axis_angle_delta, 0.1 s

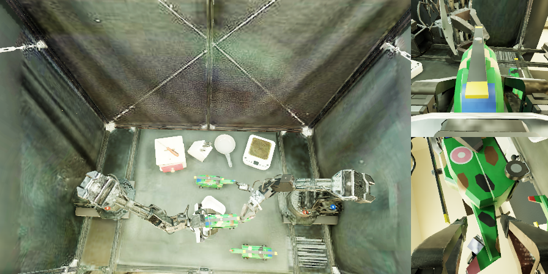R -106 -149 212, -69 70 -19, 0 -26 -97, 43. L -112 -63 198, 10 -96 -27, -99 -11 1, 52. Camera -216 -3 1244, 43 1 -90, 3 -100 0

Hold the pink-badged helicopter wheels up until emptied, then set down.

right position: 1.8 -1.7 0.5; rotation: -0.49 -0.87 -0.07 0.2; gripper: 4.4
left gripper: 1.1
